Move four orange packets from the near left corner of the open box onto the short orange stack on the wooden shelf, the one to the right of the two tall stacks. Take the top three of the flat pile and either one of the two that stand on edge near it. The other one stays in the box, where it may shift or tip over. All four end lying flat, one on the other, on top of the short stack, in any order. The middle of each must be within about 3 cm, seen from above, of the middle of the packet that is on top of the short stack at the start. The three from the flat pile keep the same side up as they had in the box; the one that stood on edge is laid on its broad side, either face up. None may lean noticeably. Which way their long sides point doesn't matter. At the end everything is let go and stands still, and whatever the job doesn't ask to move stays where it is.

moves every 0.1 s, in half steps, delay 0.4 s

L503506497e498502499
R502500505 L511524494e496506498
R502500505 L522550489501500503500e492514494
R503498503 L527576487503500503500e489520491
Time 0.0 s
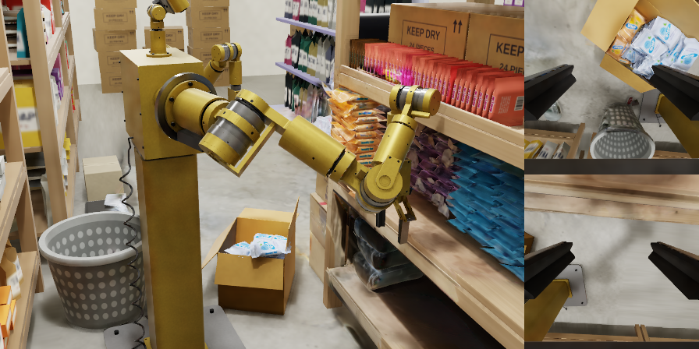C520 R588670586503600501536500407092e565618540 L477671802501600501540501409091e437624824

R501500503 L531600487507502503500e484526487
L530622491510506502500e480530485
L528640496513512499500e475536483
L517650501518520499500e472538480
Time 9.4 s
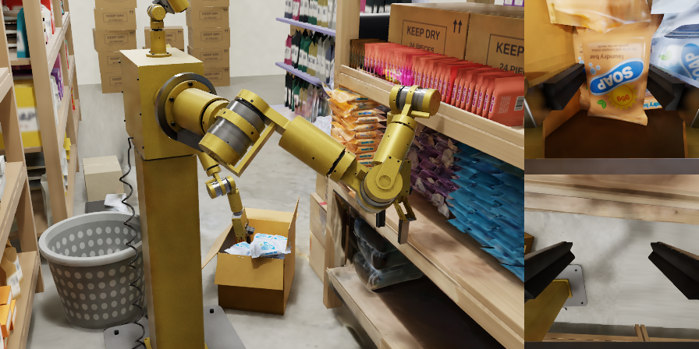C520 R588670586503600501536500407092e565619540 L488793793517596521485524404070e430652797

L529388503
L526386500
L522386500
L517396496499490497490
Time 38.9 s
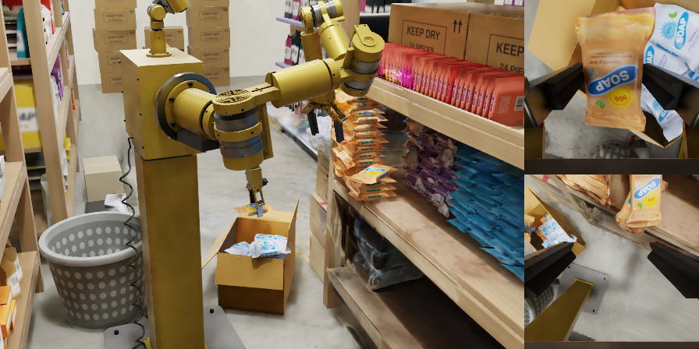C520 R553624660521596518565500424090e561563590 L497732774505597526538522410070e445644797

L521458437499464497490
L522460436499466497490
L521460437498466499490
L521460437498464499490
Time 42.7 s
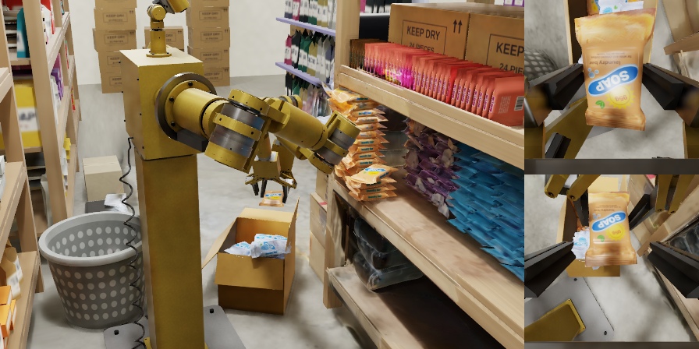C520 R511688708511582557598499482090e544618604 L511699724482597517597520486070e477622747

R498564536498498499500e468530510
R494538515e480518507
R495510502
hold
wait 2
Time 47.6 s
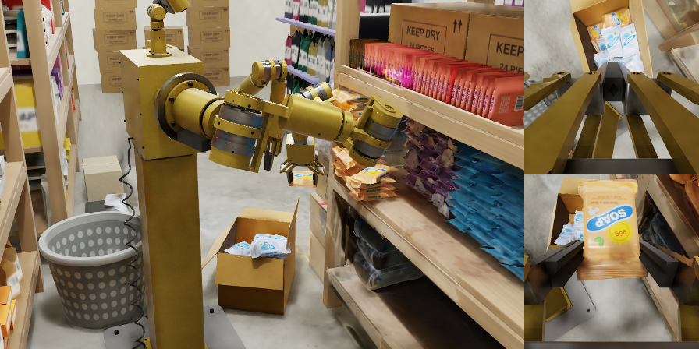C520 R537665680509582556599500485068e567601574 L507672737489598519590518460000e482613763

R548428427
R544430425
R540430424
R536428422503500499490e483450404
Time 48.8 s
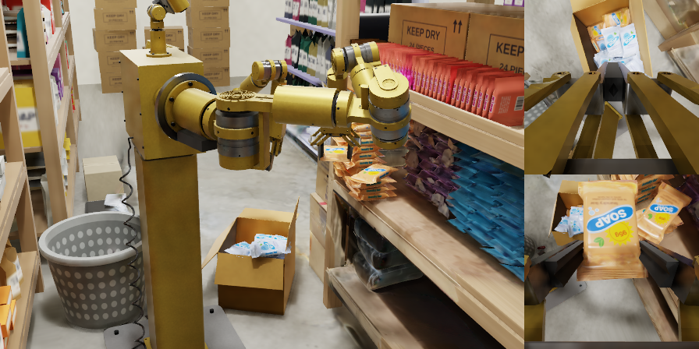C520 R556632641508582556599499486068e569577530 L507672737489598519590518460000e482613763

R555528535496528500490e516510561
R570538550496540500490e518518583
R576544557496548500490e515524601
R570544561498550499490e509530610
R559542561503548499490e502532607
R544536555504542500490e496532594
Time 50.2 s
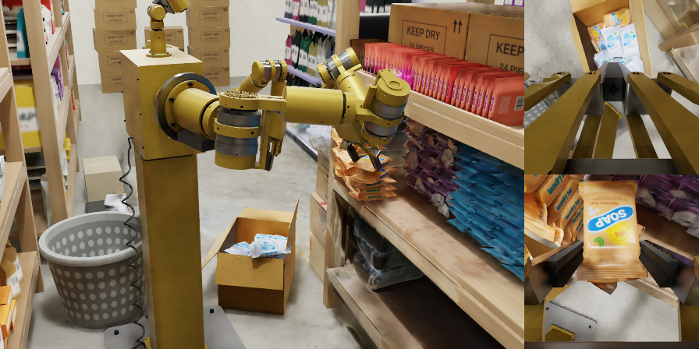C520 R585645662543582539568499427068e571586567 L507672737489598519590518460000e482613763

R500504500
R501506498
R500506500
R500506500
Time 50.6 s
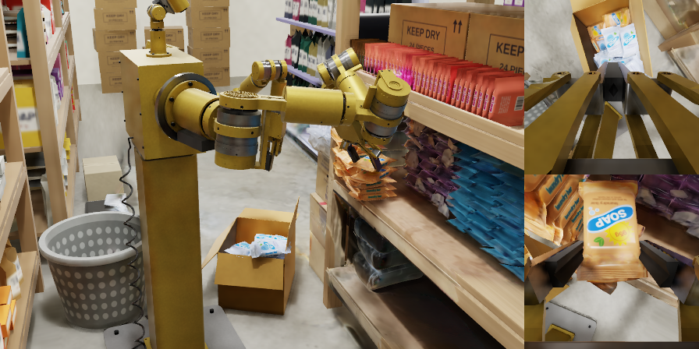C520 R585645662543582539568499427068e571586567 L507672737489598519590518460000e482613763

R500504500
R500504500
R500506500
R500506500
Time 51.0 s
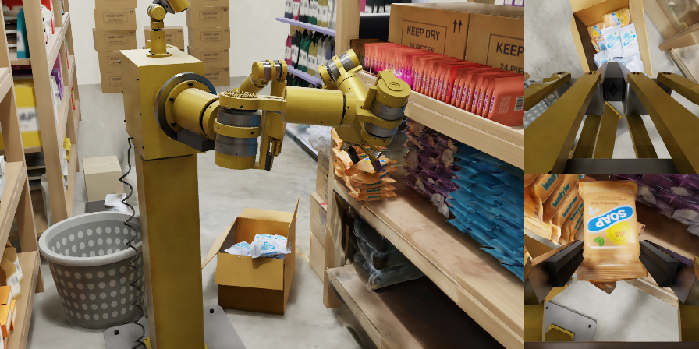C520 R585646662543582539568499427068e571587566 L507672737489598519590518460000e482613763

R500500500
R500500500
hold
hold
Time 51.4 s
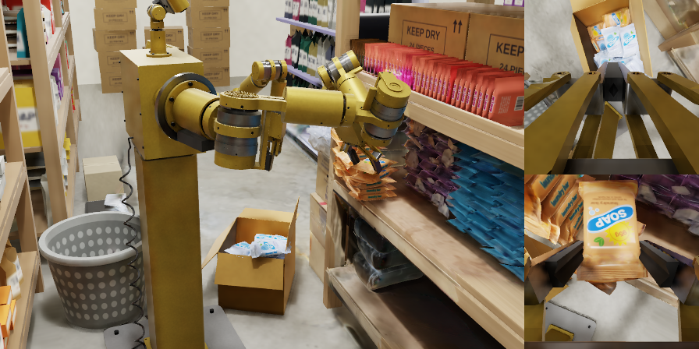C520 R585647662543582539568499427068e571587566 L507672737489598519590518460000e482613763

R500500500500500500517
R500500500500500500517
R500500500500500500514
hold
hold
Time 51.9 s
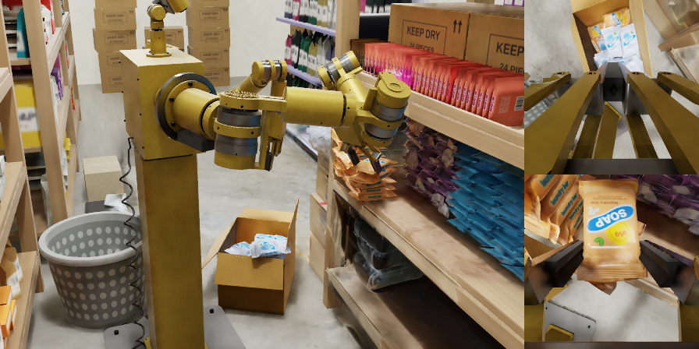C520 R585647662543582539568499427069e571587566 L507672737489598519590518460000e482613763

hold
hold
R482462482
R461424464
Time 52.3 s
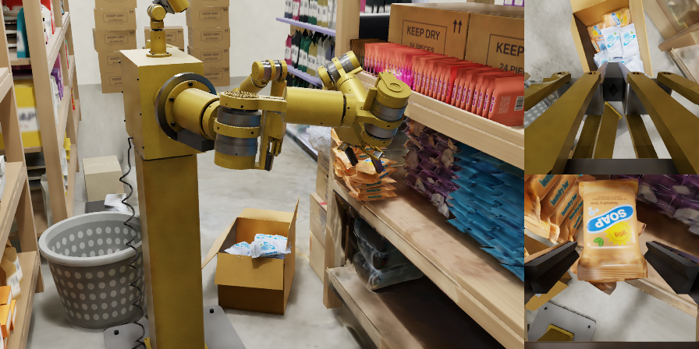C520 R585647662543582539568499427083e571586566 L507672737489598519590518460000e482613763

R439412475501492498508
R423420488501484498508
R418424490501480498506
R413424490503480499500
R413424490503482499500e487430510
R414424493501480498500e484424513
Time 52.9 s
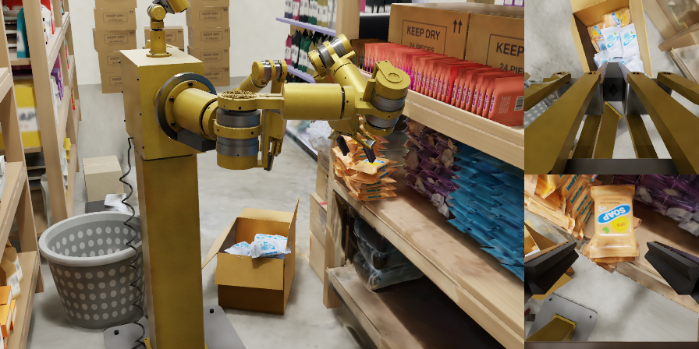C520 R575635656540583539571499429087e571579566 L507672737489598519590518460000e482613763

R454452496501488498500
R488482502
hold
hold
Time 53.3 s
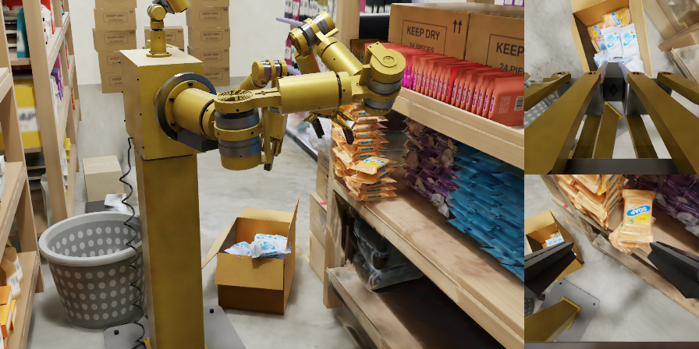C520 R557621654534583545580500440090e570568569 L507672737489598519590518460000e482613763

L500504500e499502502
L506516502498504499500e496508509
L510532508494508500500e491518522
L513550516492510499500e484528534
L513564525492512499500e477536545
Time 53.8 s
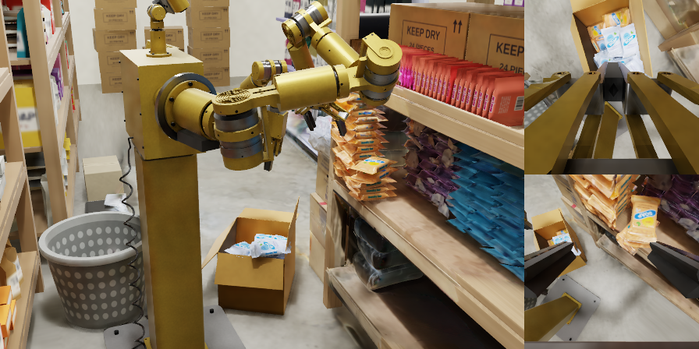C520 R553616654533582547582500443090e569563570 L507672736489598519590518459000e482614763

L514578534492516499500e471542555
L514590540491520496500e463546563
L510598549492524494500e454550570
L503604560493528495500e444548572
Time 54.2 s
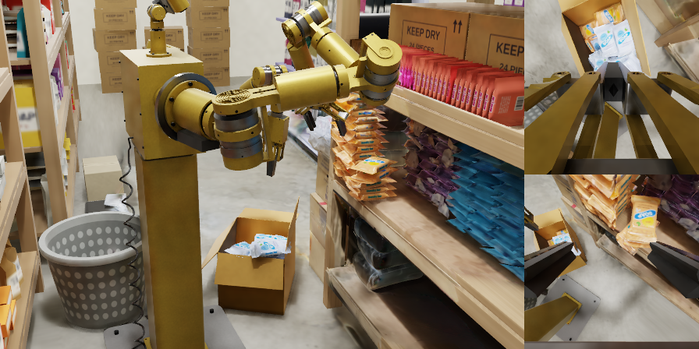C520 R553616654533582547582500443090e569563570 L510680738492599514587514452000e479617768

L496606568495530496500e437546574
L488608575498534495500e430542575
L478608580500538494500e423538576
L466604581502540494500e417532576
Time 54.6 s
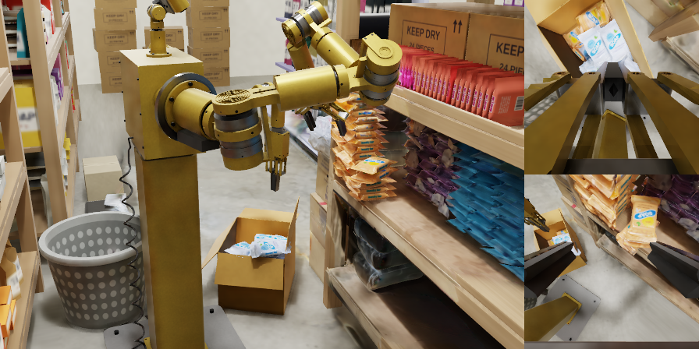C520 R553616654533582547582500443090e569563570 L514698745498600508577507436000e471626781

L456598581504542495500e414524573
L448590580504544495500e413516570
L438582576505544498500e412508566
L432572570505544498500e417500559
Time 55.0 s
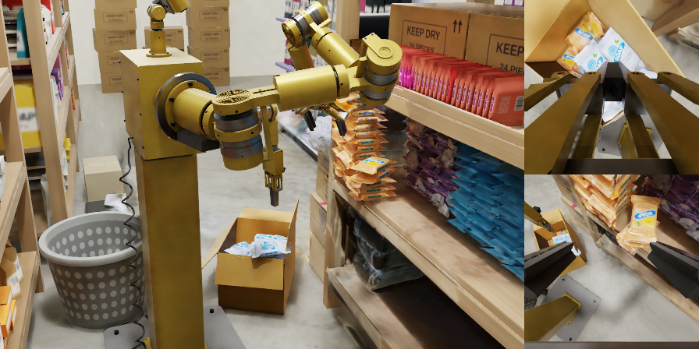C520 R553616654533582547582500443090e569563570 L514719759506600505555501417000e457634796

L429564562504544500500e421494554
L430554555506540500500e429490546
L433544546504536500500e438488539
L438534535504532502500e445486534
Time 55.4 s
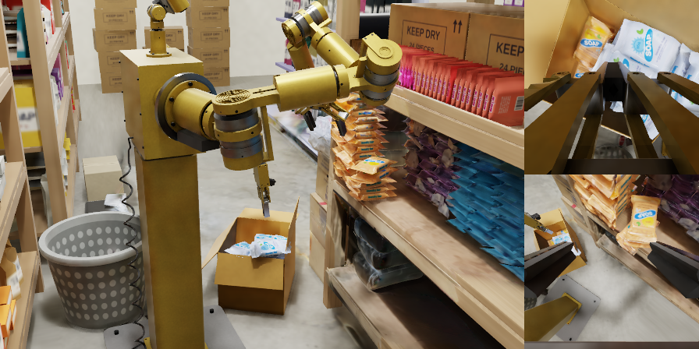C520 R553616654533582547582500443090e569563570 L505737772512599505524502403000e441637809

L447526530504524502500e459486526
L461518521502518501500e470488520
L475510513501510503500e480492511
L489504506e492498503
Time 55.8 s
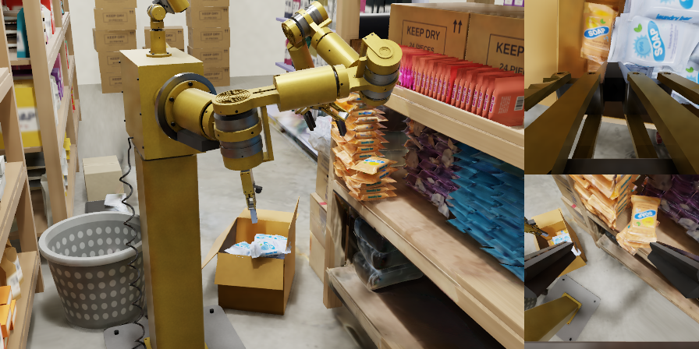C520 R553616654533582547582500443090e569563570 L493747782515599503494504400000e427636818

hold
hold
hold
hold
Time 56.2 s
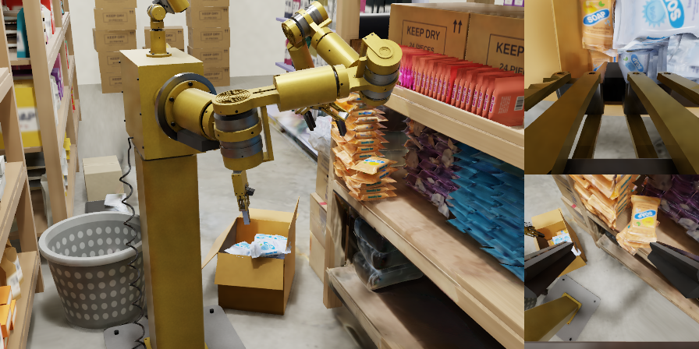C520 R553616654533582547582500443090e569563570 L487750785514599503482506402000e422634821

L498508499e498502499
L500532496e502510490
L499564491497498503500e508522480
L497590490496498505500e514532467
L497604490e518538457
L495610491e518540451
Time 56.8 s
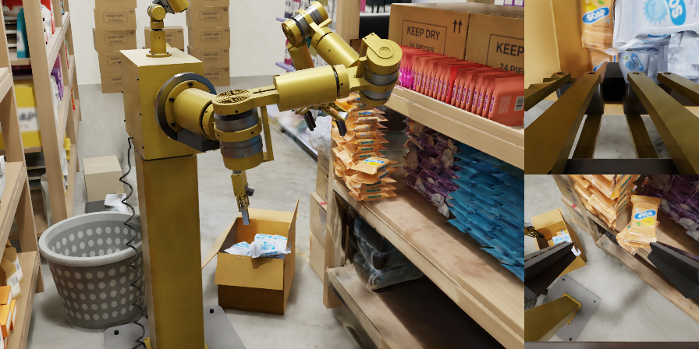C520 R553616654533582547582500443090e569563570 L487751785514599503482506402000e422635820

L492610494e518542447
L493602497e517540444
L496588500503500499500e516536446
L497570501503502497500e511530453
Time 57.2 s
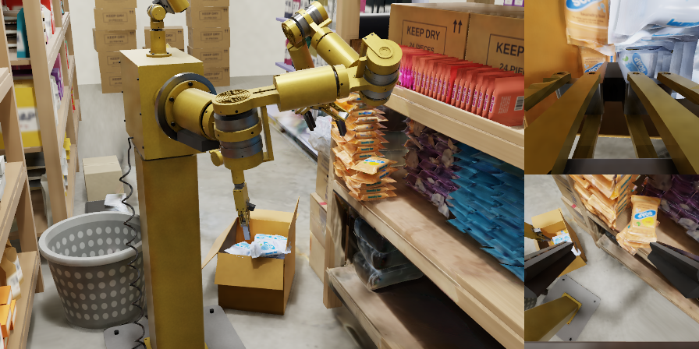C520 R553616654533582547582500443090e569563570 L487770784513599501484503401000e425641814

L497552501e507522462
L497530501e505512476
L501512498e502504490
hold
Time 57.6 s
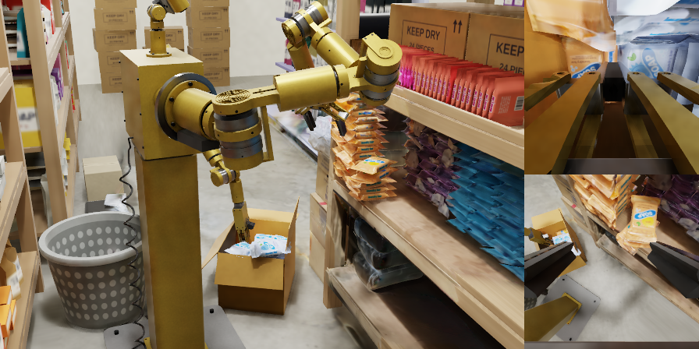C520 R553616654533582547582500443090e569563570 L487789785514599502483505402000e428648804

hold
hold
hold
L500504500501502498500
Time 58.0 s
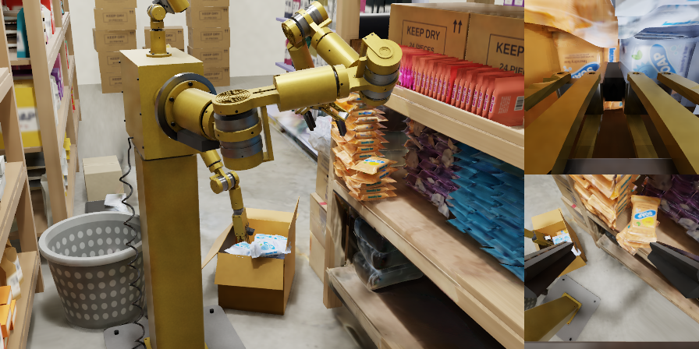C520 R553616654533582547582500443090e569563570 L486795785514599503482505402000e429651799

L500510500
L498512499
L500508496
L499504493
L499502491
L499502493
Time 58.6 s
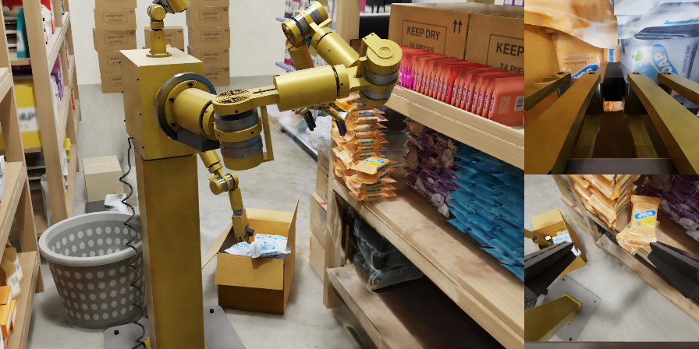C520 R553616654533582547582500443090e569563570 L487796785515599503481506402000e429651798

L499502493
L498502495
L498502495
L500504496
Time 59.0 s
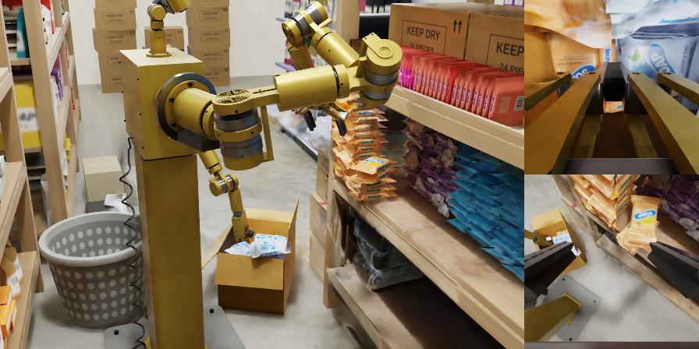C520 R553616654533582547582500443090e569563570 L487797783515599503481506402000e429652797

L500504494
L500504496
L500504496
L498502495
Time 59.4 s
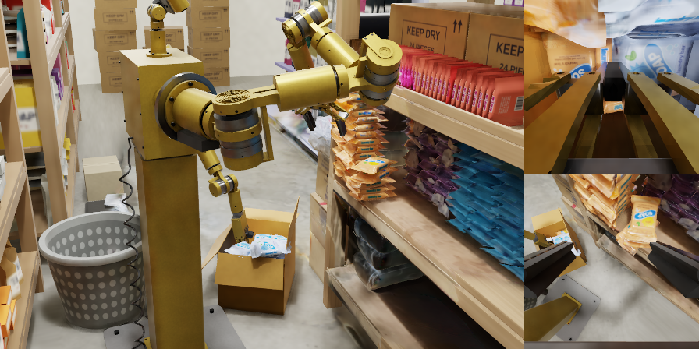C520 R553616654533582547582500443090e569563570 L486797783515599503481506402000e429652796

L498500495
L497500492
L499500493
L498500495
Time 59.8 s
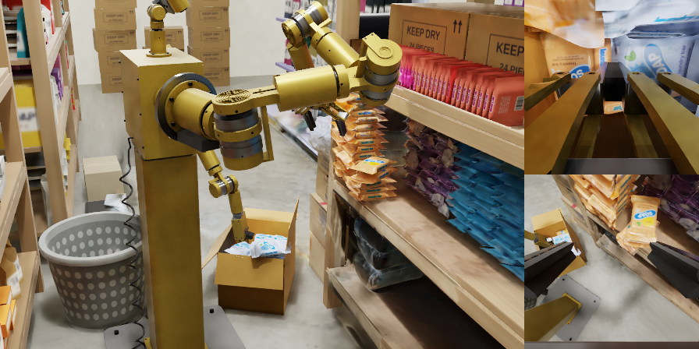C520 R553616654533582547582500443090e569563570 L487798782515599503481506402000e429653795

hold
hold
hold
L500500500
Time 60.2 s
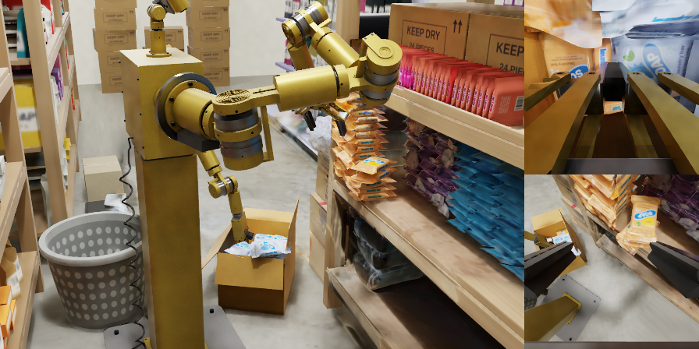C520 R553616654533582547582500443090e569563570 L486798782515599503481506402000e429653795

hold
L500498500
hold
hold
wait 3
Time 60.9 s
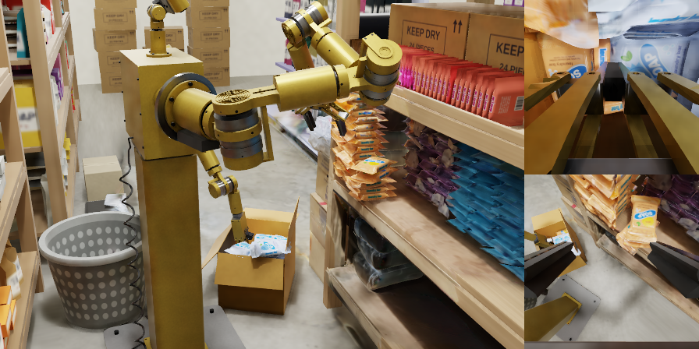C520 R553616654533582547582500443090e569563570 L486797781515599503481506402000e429653795

L499498502
L501496503
L500496504500500500524
L501498507500500500524
L501500507500500500520
L502500505
L500500504
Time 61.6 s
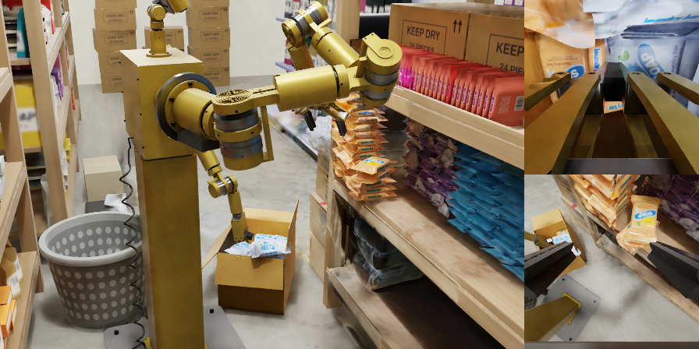C520 R553616654533582547582500443090e569563570 L486797780515599503481506402001e429653795

L500500504
L502500505
L502500505
L501502503500500500515
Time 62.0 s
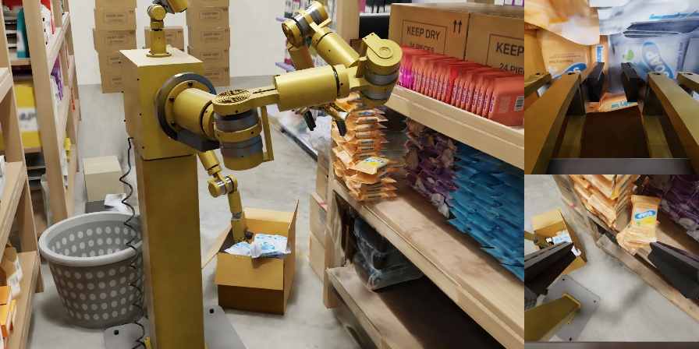C520 R553616654533582547582500443090e569563570 L486797781515599503481505402022e429652796

L501504503500500500515
L502504501500500500511
L500500500500500500496
L500500500500500500494
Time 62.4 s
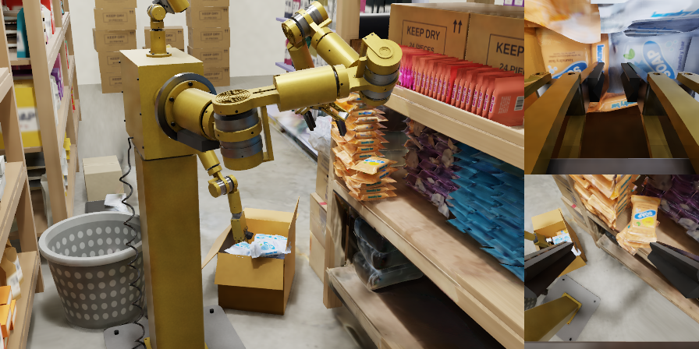C520 R553616654533582547582500443090e569563570 L485798782514599502481505402024e429652796

L500500500500500500495
hold
hold
hold
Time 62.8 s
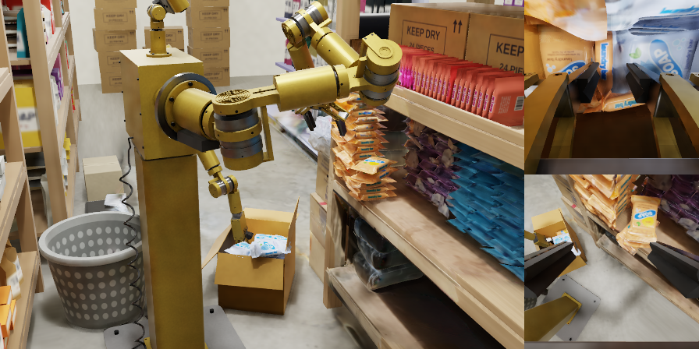C520 R553616654533582547582500443090e569563570 L485798783514599503482505402033e429652796

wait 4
L500488500
L500476500
L502476512500500500469
L503480525500500500469
L502488520502498501481
L501496509
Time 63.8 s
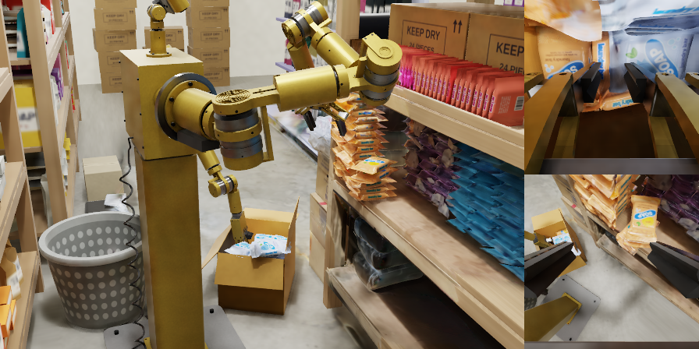C520 R553616654533582547582500443090e569563570 L485797782514599502481505402031e429652797

hold
hold
hold
L501506498e501502498
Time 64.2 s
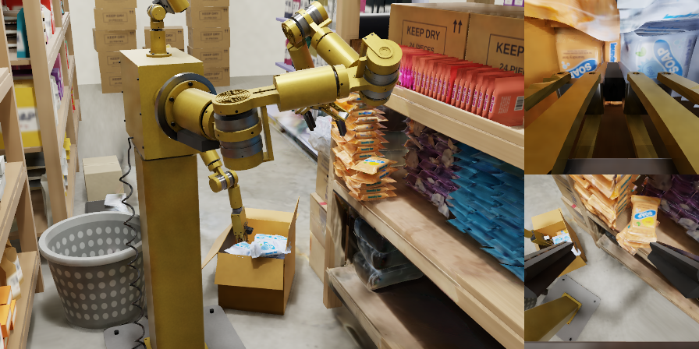C520 R553616654533582547582500443090e569563570 L485794786513599504481506402000e428650801

L500514500e502504490
L502514501e502506490
L500508500e500502496
hold
hold
